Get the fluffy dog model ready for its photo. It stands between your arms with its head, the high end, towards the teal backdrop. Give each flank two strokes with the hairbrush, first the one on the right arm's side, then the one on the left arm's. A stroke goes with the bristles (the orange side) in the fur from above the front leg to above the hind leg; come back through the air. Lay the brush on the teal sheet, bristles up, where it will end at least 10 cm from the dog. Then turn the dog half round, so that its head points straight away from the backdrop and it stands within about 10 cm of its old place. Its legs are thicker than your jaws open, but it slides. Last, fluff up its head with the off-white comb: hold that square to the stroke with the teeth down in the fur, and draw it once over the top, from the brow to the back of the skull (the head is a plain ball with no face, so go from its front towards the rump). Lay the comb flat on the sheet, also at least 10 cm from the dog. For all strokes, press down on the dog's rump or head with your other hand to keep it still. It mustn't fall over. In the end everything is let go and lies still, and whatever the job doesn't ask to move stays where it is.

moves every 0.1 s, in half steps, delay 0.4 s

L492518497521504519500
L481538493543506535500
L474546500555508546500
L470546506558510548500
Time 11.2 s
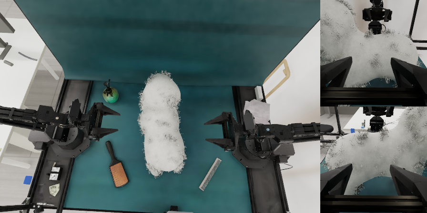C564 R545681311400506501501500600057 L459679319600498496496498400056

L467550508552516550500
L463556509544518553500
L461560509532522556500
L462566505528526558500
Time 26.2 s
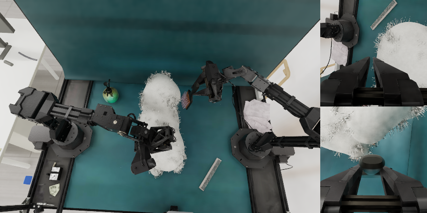C564 R534677355425566499485485598022 L509672291565575485424563484000

R502498502 L500524504
R502500500 L500514500
L502508500
hold
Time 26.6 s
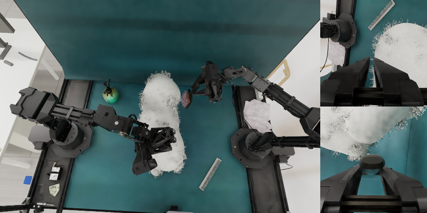C564 R534677355425566500485483597022 L510674290564576485423561483000

hold
hold
hold
L500518502
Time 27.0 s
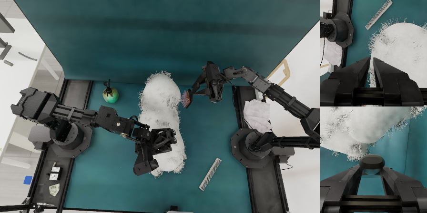C564 R535677355425566501485482597022 L510676290562577485422560483000

L500536502
L500542502500500502500
L500536502
L500530502
L500526502
R482498495 L498524502
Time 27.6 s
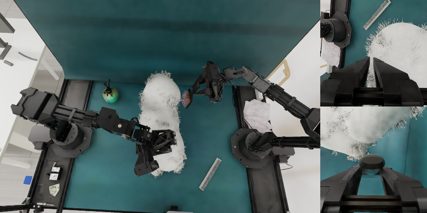C564 R535677355425566501485482597022 L510680290562577485422560483000

R465496490500502502490 L498528504
R452494477 L496526504
R446494468502500504490 L496522504
R468494438 L496520504
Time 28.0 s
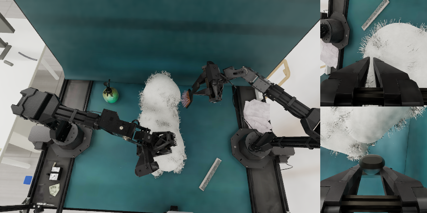C564 R535677355425566501486482597022 L510684290563576485422561483000

R488496415502498504490 L496520504502500506500
R505496395502496504490 L496520504502500506500
R506496389502494506490 L496522504502500506500
R506496387502494506490 L496522504502500506500
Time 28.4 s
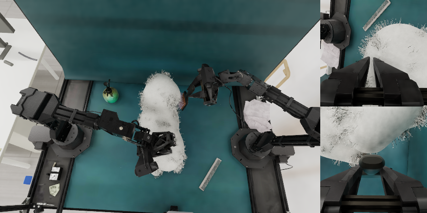C564 R529677351424565503489483598022 L510685290564575484423562482000

R506498387500494506490 L496520504502500506500
R506498387502494506490 L496520504502500506500
R506498389502494506490 L496520504502500506500
R504498389505494508490 L494522504502500506500
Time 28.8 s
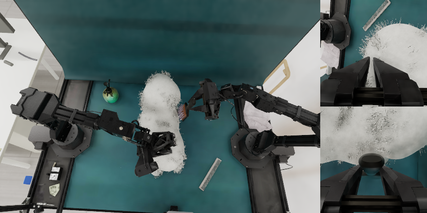C564 R530676334423563503489482598023 L510685290564575484423562482000

R502498392505494508490 L496520504502500506500
R502496392507492508490 L496520504502500506500
R502496394507492510490 L496522504502500506500
R504496393507492510490 L496520504502500506500
